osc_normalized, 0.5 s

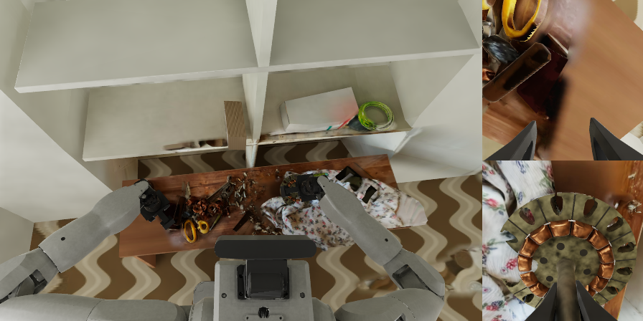R 510 -204 92, 27 12 -96, 94 17 28, 15. L 398 356 131, -3 -2 -100, -68 73 1, 45. Camera 37 50 1335, 44 -1 -90, 0 -100 1

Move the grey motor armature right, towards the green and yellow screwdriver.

[-0.053, -0.062, -0.202, 0.008, -0.003, -0.007, 1.00, 0.000, 0.000, 0.000, 0.000, 0.000, 0.000, -0.03]
